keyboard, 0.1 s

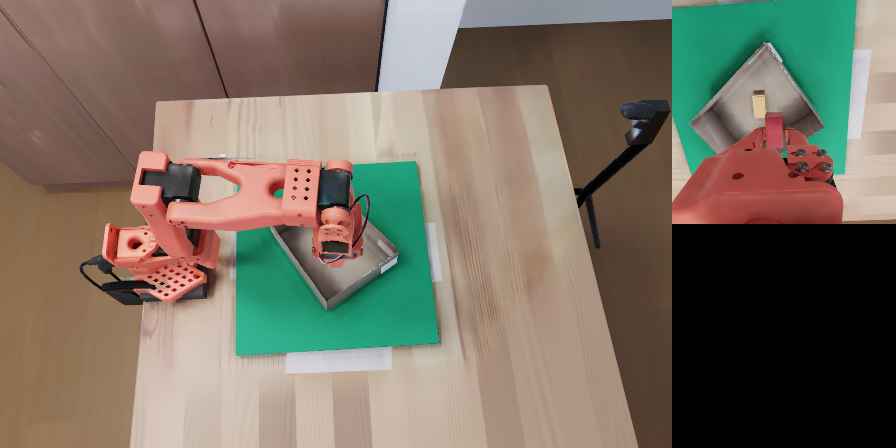R -1 559 170, -2 100 0, -1 0 -100, 14. Camera 664, 0 94 35, 100 0 0

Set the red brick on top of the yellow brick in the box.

> a1 f1 w5 q1 x14
